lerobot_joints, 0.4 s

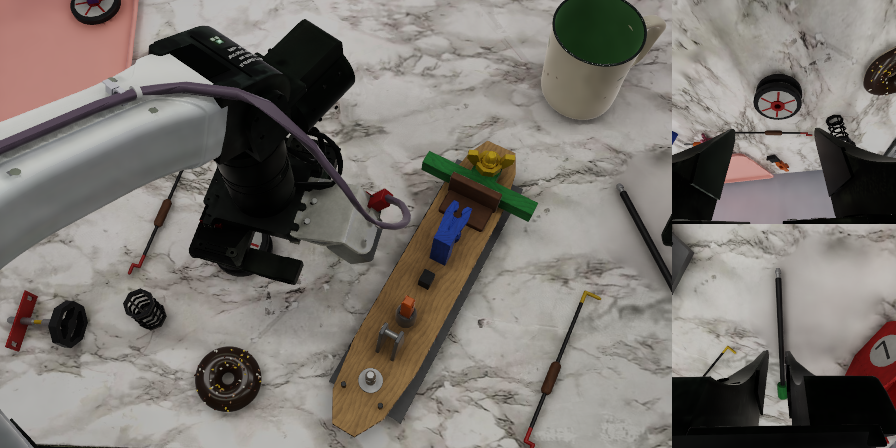R joints -7 82 47 -31 -17 -20, 287 -308 69, 42 24 -87, 29 -95 -12, 18. L joints -39 105 78 -63 0 67, 277 134 88, 1 -1 -100, -97 25 -1, 87. Camera 1 -1 697, 41 6 -91, 4 -100 -5
{"right_j1.pos": -7.0, "right_j2.pos": 81.8, "right_j3.pos": 46.9, "right_j4.pos": -31.1, "right_j5.pos": -17.3, "right_j6.pos": -20.2, "right_grip.pos": 21, "left_j1.pos": -39.0, "left_j2.pos": 104.7, "left_j3.pos": 78.4, "left_j4.pos": -62.8, "left_j5.pos": 0.2, "left_j6.pos": 67.2, "left_grip.pos": 100}

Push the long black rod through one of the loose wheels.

{"right_j1.pos": -7.3, "right_j2.pos": 83.8, "right_j3.pos": 46.8, "right_j4.pos": -29.1, "right_j5.pos": -18.8, "right_j6.pos": -20.8, "right_grip.pos": 20, "left_j1.pos": -38.7, "left_j2.pos": 106.7, "left_j3.pos": 75.3, "left_j4.pos": -58.6, "left_j5.pos": 0.3, "left_j6.pos": 68.2, "left_grip.pos": 98}
